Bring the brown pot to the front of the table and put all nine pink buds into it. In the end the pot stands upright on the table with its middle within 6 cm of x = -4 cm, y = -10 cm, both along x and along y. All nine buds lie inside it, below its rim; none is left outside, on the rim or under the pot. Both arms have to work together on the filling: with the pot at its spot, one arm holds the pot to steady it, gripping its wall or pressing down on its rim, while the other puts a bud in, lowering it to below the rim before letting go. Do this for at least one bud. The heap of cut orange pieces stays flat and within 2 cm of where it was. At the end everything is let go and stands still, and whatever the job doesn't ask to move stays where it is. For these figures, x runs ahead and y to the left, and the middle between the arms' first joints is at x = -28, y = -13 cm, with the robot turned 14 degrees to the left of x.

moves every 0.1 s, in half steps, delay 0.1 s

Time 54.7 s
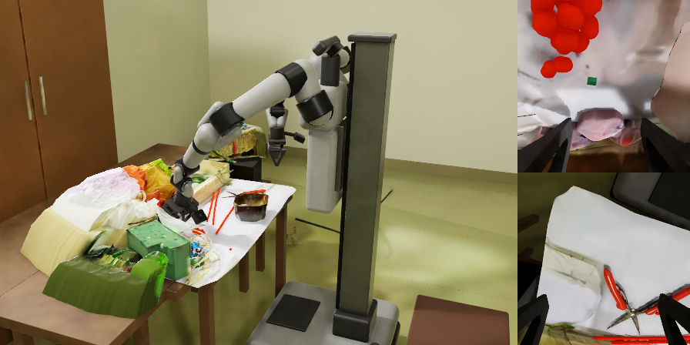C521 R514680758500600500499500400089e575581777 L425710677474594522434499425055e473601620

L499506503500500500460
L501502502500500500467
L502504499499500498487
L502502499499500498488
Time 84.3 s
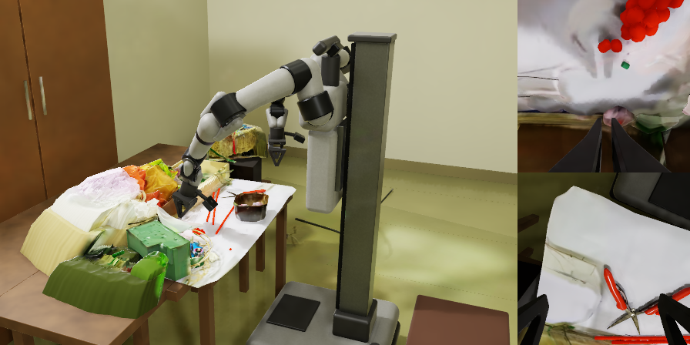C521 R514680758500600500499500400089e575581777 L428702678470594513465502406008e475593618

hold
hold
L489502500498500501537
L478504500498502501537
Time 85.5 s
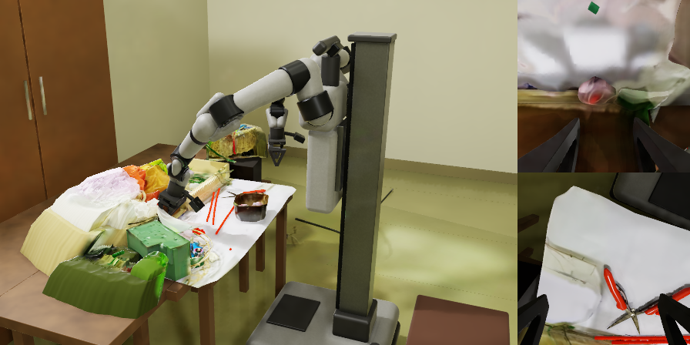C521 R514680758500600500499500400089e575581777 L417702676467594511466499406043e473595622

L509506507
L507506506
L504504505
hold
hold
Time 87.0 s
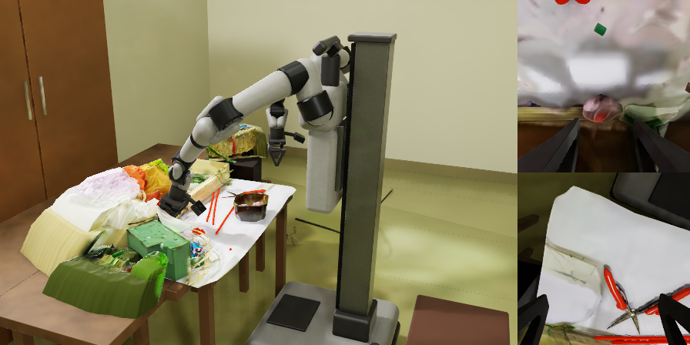C521 R514680758500600500499500400089e575581777 L418706677468594511464499407043e473598623

L498510501500500500500
L499510503
L500508504
L500510504
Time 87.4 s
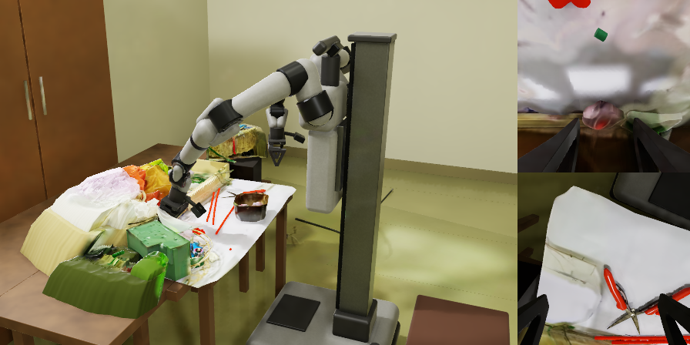C521 R514680758500600500499500400089e575581777 L418708677468594511464499407043e472599624

L499510503
L499510503
L497508503
L493508503
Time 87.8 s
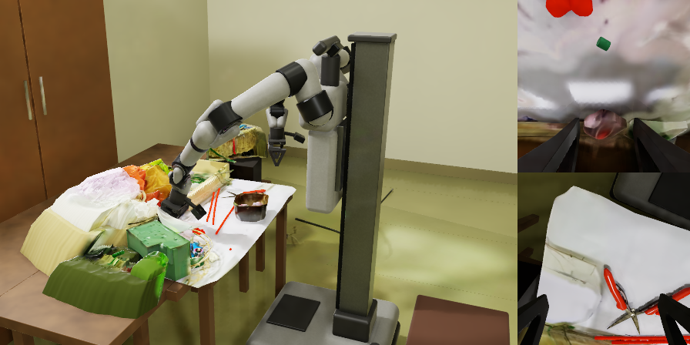C521 R514680758500600500499500400089e575581777 L418710677469594511464499407043e472601625

L491506506
L493506505
L497504503
hold
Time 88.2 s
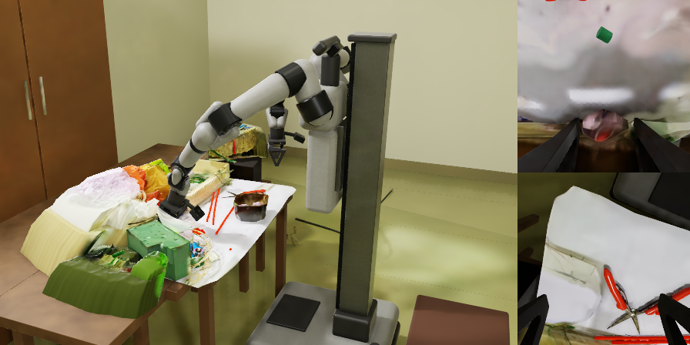C521 R514680758500600500499500400089e575581777 L417711678468594511464499407043e472602626

hold
hold
L500502500499500498464
L500502500499500498464
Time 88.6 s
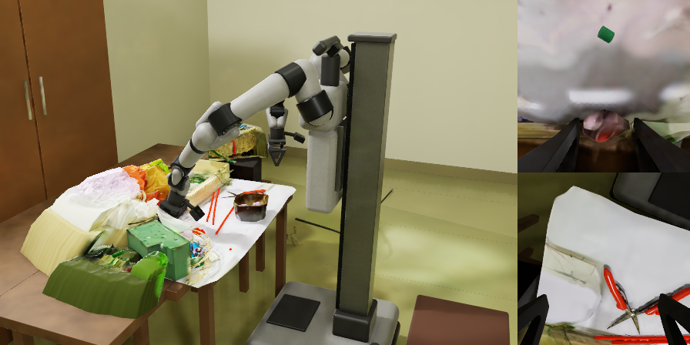C521 R514680758500600500499500400089e575581777 L417711678468594511464499407036e472602626

L501500502499500498478
L502502499498500501489
L502502499500500500489
L504502498499500498489
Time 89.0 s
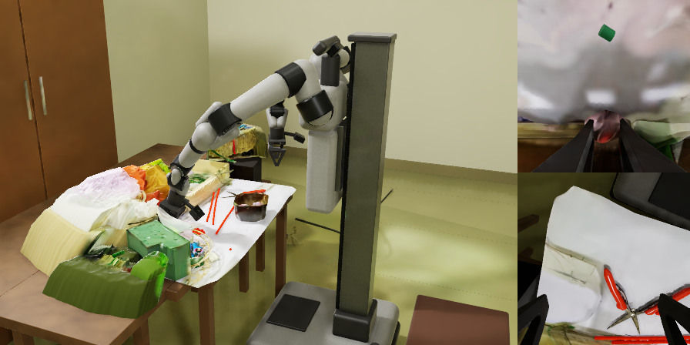C521 R514680758500600500499500400089e575581777 L417711678469594511464499407019e472601626

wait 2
L506484500
L512466497
L539432499500498496490
L552402494498494494490
L583406512497488488490
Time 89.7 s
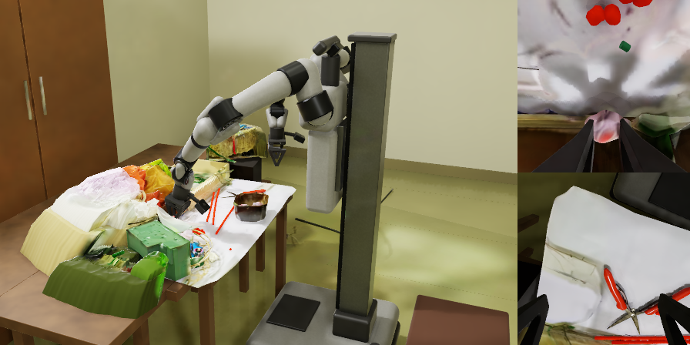C521 R514680758500600500499500400089e575581777 L425701680473596511466501406019e473595622

L606426528495484483490
L627456541496484480490
L633472550497486482490
L633480550495484483490
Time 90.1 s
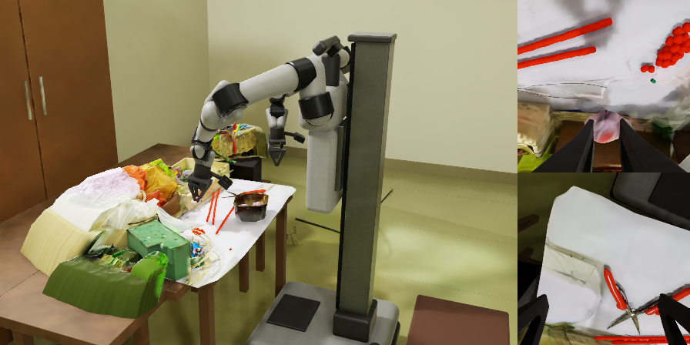C521 R514680758500600500499500400089e575581777 L450691688485599506477502403019e476586618

L633482550492484481490
L626484555493488483490
L628490556496492484490
L608504542497494488490
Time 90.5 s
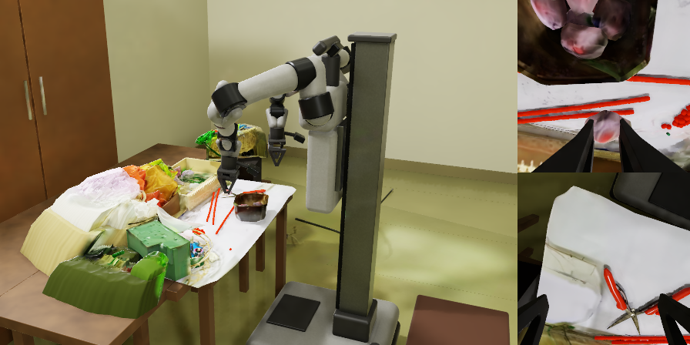C521 R514680758500600500499500400089e575581777 L474687698495600501488500401019e475588622

L590512535496494491490
L556522516495496493490
L536522509
L513514501
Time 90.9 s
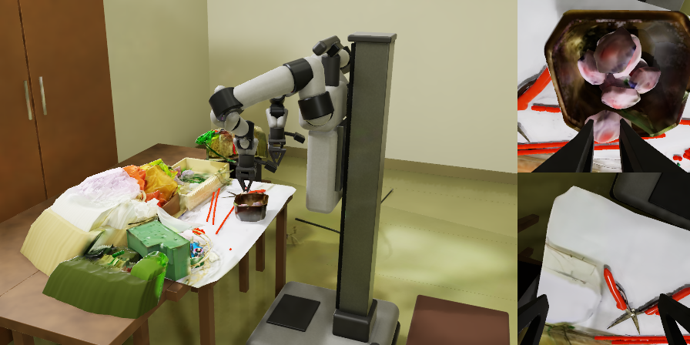C521 R514680758500600500499500400089e575581777 L486690704499600499490499401019e473592627

L504506498
hold
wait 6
L499516498
L497530499
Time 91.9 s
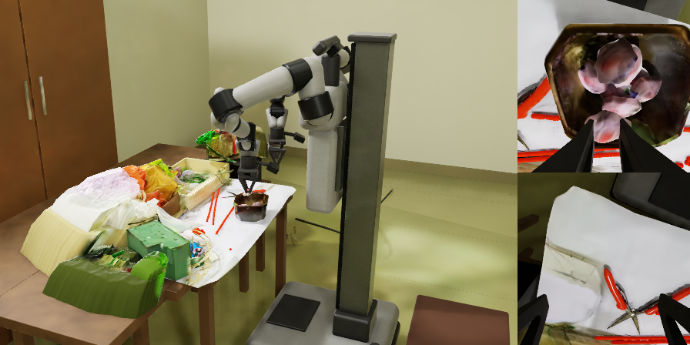C521 R514680758500600500499500400089e575581777 L486691703499600499490499401019e472594628

L499546498
L503554501
L505544502501500497517
L510528503501502497517
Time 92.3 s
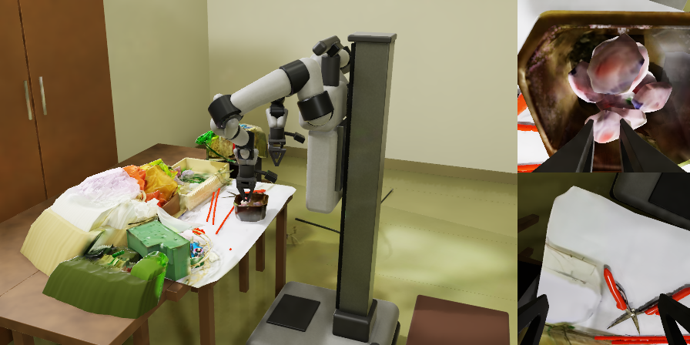C521 R514680758500600500499500400089e575581777 L485701703499600498490498400022e472598630

L506510504502502499513
L504504500
L504502500
L504502500
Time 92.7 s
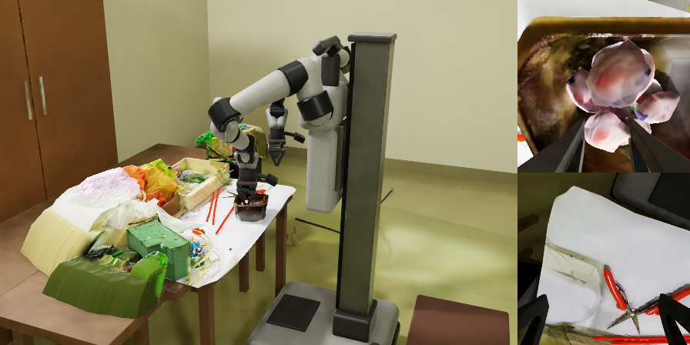C521 R514680758500600500499500400089e575581777 L486702703499600499490499401034e472599630

L503500501
L504500500
L503500501
hold
L503484501
L503468501
L502428495
L491398484
L478386462502498504540
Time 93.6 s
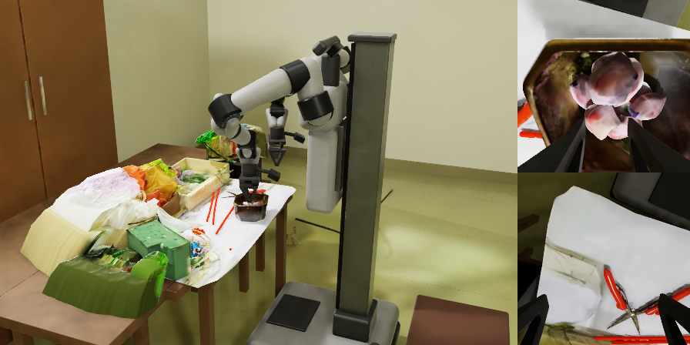C521 R514680758500600500499500400089e575581777 L488694702501600499489499401034e473595627

L475396434501498502540
L477420427498498501540
L476438436499496503523
L487460458499498503512
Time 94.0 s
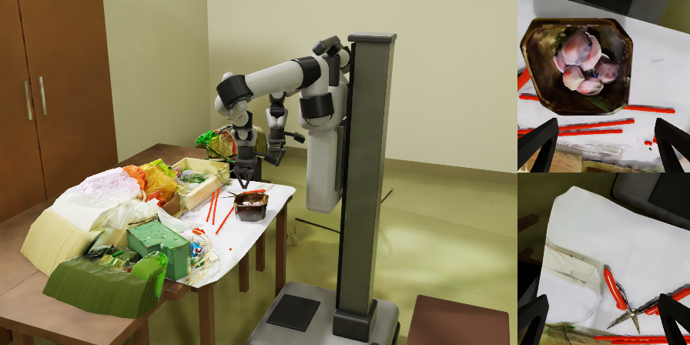C521 R514680758500600500499500400089e575581777 L483676690500600500490500401086e481579613

L498472473
L500488485
L504492494
L503496497
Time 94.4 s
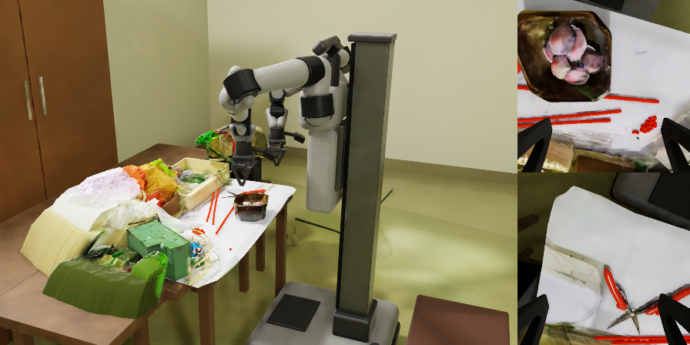C521 R514680758500600500499500400089e575581777 L483672687499600500490500400089e484575609

L504496498
L504496498
L504496498
hold
hold
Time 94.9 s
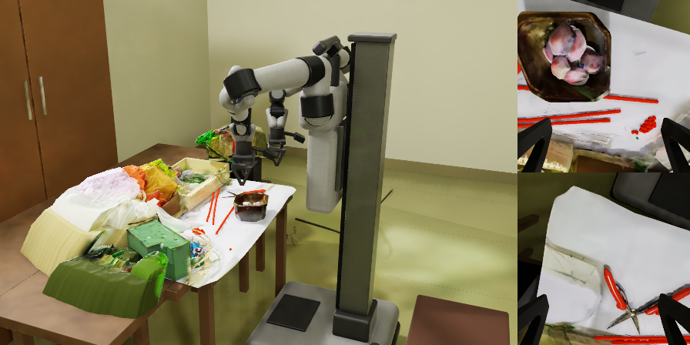C521 R514680758500600500499500400089e575581777 L483672686499600500490500400089e485575609

hold
hold
hold
hold
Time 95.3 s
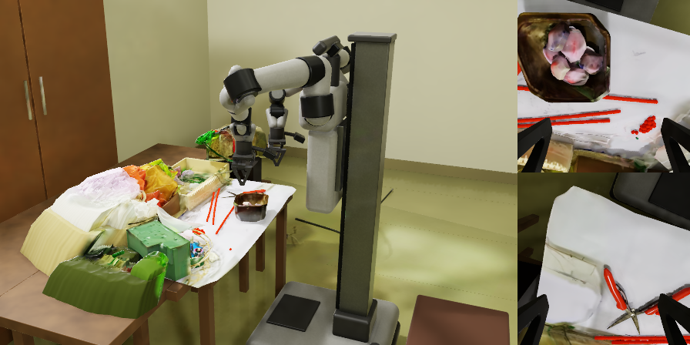C521 R514680758500600500499500400089e575581777 L483672686499600499490499400089e485575609

hold
hold
hold
hold
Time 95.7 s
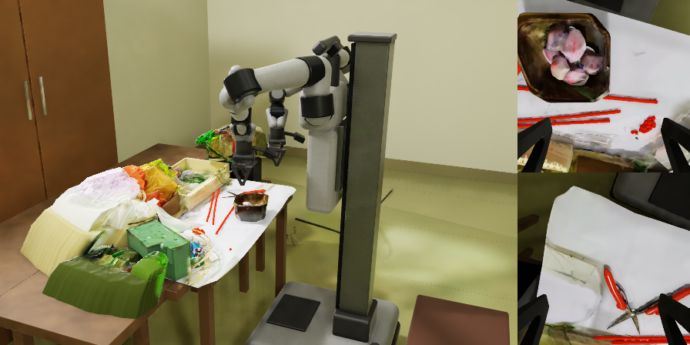C521 R514680758500600500499500400089e575581777 L483672686499600499490499400089e485575609

hold
hold
hold
hold
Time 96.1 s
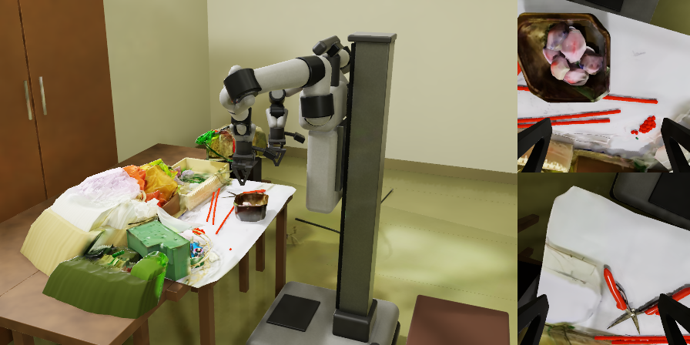C521 R514680758500600500499500400089e575581777 L483672686499600499490499401089e485575609

done
